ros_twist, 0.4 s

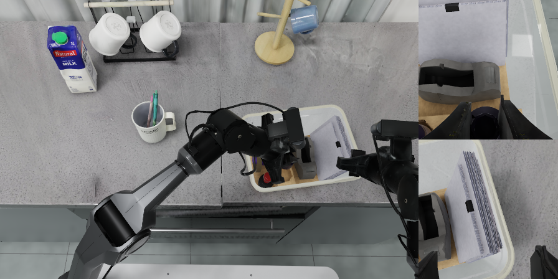R 269 -321 222, 61 -6 -79, -8 -100 1, 59. L 296 -176 159, 8 -68 -72, -100 -8 -4, 17. Camera -3 8 849, 44 0 -90, 1 -100 1

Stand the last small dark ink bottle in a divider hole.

right_twist: {linear: {x: 0.000, y: 0.000, z: 0.000}, angular: {x: 0.00, y: 0.00, z: 0.00}}
right_gripper: {position: 0.059}
left_twist: {linear: {x: -0.002, y: 0.005, z: -0.038}, angular: {x: 0.03, y: 0.02, z: -0.01}}
left_gripper: {position: 0.000}
